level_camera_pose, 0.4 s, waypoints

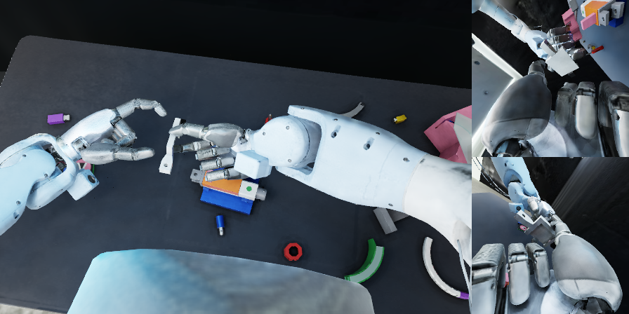R -108 621 243, -98 -16 -7, 14 -97 18, 50, tips -58 -64 200, -56 -123 201, -27 -76 98, -7 -80 92, 11 -87 83. L -146 614 255, 98 10 -18, 15 24 96, 72, tips -58 56 200, -59 141 200, -22 76 100, -3 78 94, 16 85 83. Camera 773, 0 94 33, 100 0 0
R473655311402484493514403518050t500500500i500500500m500500500r500500500l500500500 L463654314598510482515524596072t500500500i500500500m500500500r500500500l500500500

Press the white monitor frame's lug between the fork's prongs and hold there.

R483656309407511466493401488005 L464654314598510482515524596075t500501500i500499500
